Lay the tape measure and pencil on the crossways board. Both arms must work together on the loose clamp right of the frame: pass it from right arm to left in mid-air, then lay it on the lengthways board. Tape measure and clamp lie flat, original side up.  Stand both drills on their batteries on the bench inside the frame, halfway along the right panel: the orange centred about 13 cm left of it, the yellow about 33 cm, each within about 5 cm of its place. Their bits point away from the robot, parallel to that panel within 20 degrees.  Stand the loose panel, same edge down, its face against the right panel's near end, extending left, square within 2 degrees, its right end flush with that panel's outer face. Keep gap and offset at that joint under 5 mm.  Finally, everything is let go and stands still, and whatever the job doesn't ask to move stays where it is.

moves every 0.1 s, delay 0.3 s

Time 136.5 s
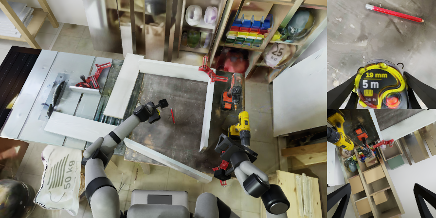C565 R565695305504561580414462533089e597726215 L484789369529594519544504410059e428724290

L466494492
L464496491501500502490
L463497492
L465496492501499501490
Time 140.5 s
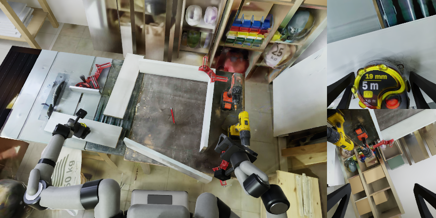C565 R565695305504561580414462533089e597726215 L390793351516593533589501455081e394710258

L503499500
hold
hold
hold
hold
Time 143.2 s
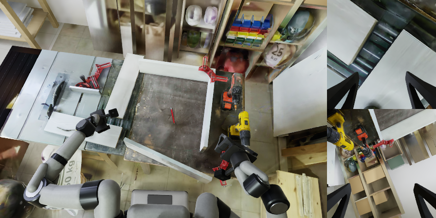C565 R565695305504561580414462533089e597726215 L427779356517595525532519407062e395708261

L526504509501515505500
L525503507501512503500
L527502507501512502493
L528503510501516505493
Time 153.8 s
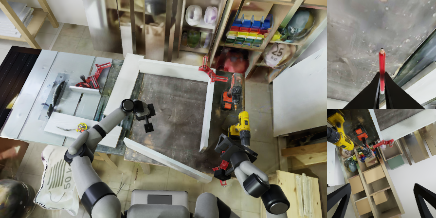C565 R565695305504561580414462533089e597726215 L473776365497598517404503472006e422703290

L466491486500495500495
L472494494501496501495
L474496492501496501495
L475496487501495500495
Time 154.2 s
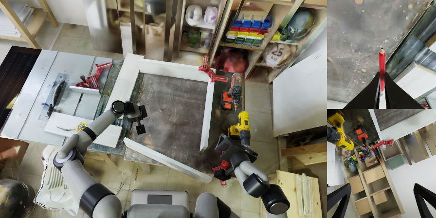C565 R565695305504561580414462533089e597726215 L461774360496599516406501467006e414699284

L465495484501493501495
L473496491501494502495
L475497489502494502495
L477497485503494501495
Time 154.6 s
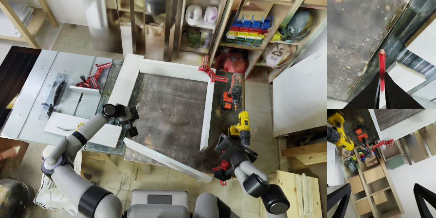C565 R565695305504561580414462533089e597726215 L452773356495598517407501462006e409695278

L467497481503492502495
L472497490502493502495
L475497489502494502495
L475498486503494502495
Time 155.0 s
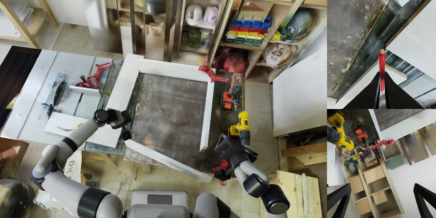C565 R565695305504561580414462533089e597726215 L440772350490598519412500453006e403690270

L466499481503492503495
L475499489502494502495
L479506491502495502495
L480515489503494502495
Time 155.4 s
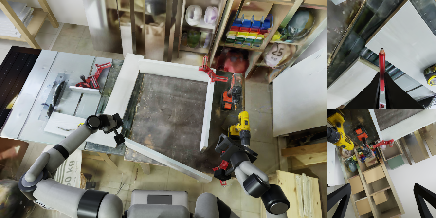C565 R565695305504561580414462533089e597726215 L430772344486597520416500445006e400686263

L484514489502496501495
L490522493
L498526499
L501529499
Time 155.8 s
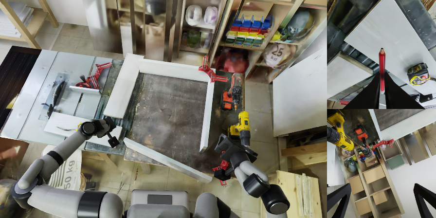C565 R565695305504561580414462533089e597726215 L424775341484596522420500440006e398685260

L500522497
L501516500
L500514502
L500515501
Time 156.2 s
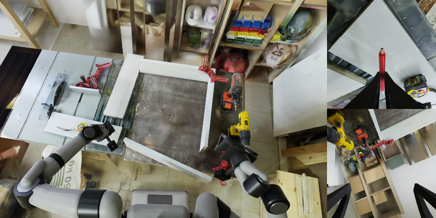C565 R565695305504561580414462533089e597726215 L423784340484596522420500440006e398688260

L501514500
L501511500
L501509501
L500509500
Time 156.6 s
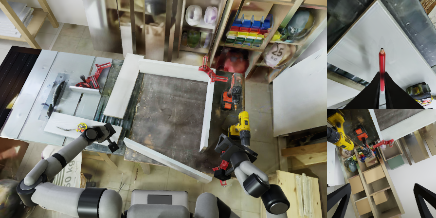C565 R565695305504561580414462533089e597726215 L423788341484596522420500440006e398691261

L500509500
L501509500
L501507500500499501524
L501504500500500501524
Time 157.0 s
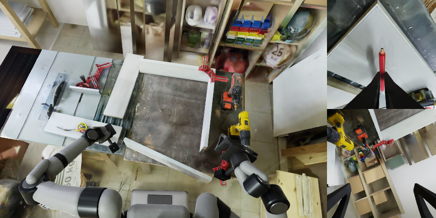C565 R565695305504561580414462533089e597726215 L423791341484596522420501440006e399692262

L500502500500500500519
hold
hold
hold
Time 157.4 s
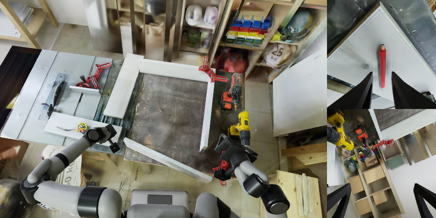C565 R565695305504561580414462533089e597726215 L423792341484596523420501440028e399693263

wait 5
L501479500
L501458500
L499441503
L496438506
L497462503
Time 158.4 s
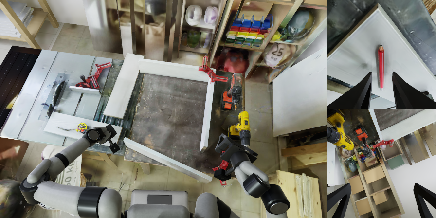C565 R565695305504561580414462533089e597726215 L424788339484597521420500440028e398690261

L498485501
L499498499
L501500498
hold
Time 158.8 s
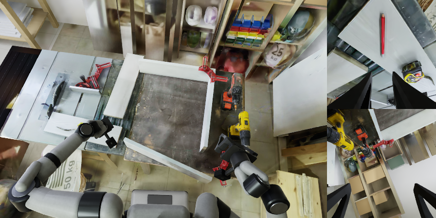C565 R565695305504561580414462533089e597726215 L423771342483596524420501439028e398682257

hold
R501499500e500500500
R502497502500501502500e500500502
R505494504501502505500e501501503
R509490506501502508500e501502505
R512487508501503511500e502502507
R515484509502504513500e502502509
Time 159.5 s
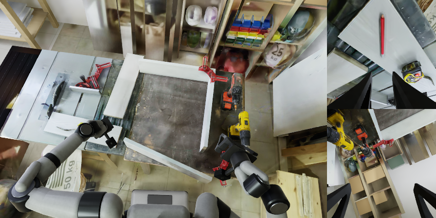C565 R566694306502560580415459534089e598726216 L423771342483596523420501440028e398682257

R517482510502504515500e502502510
R521481512502505518500e503502512
R523480515501505520500e503501514
R526480516501505521500e504501516
